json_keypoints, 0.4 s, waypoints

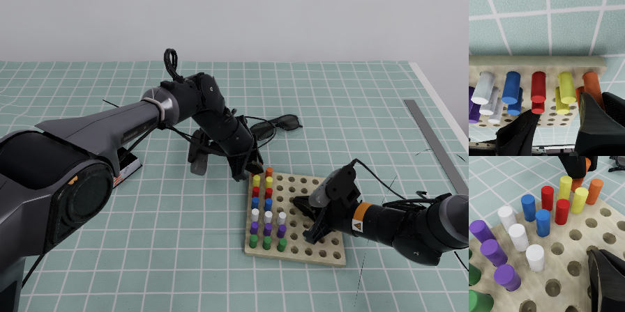R 331 -114 25, 58 60 -55, 71 -70 -1, 0. L 404 -28 52, 0 -51 -86, 100 -5 3, 12. Camera 25 32 554, 63 -2 -78, -2 -100 2
{"right": {"points": [261.2, -185.5, 91.5, 323.7, -106.7, 25.3, 338.0, -120.7, 25.1]}, "left": {"points": [403.4, 32.7, 155.7, 419.3, -28.7, 52.6, 387.7, -27.1, 51.6]}}

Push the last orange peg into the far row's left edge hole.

{"right": {"points": [261.8, -185.4, 91.7, 322.1, -108.4, 21.4, 336.4, -122.4, 21.1]}, "left": {"points": [403.7, 31.9, 146.1, 411.5, -28.5, 42.3, 391.5, -27.3, 42.0]}}
